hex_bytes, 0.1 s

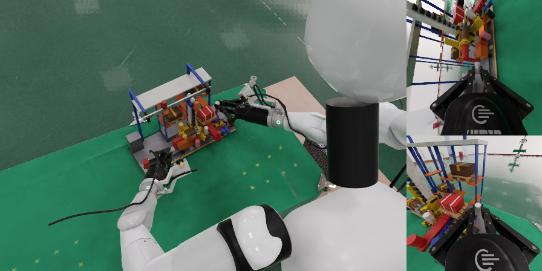R 56 1061 888, -78 33 53, 56 -1 83, 17. L -132 1096 694, 13 48 87, 31 81 -50, 16. Camera 1196, 0 82 57, 100 0 0

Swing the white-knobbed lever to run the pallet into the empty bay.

7F08077D0800800800E31800800800800800800FFF
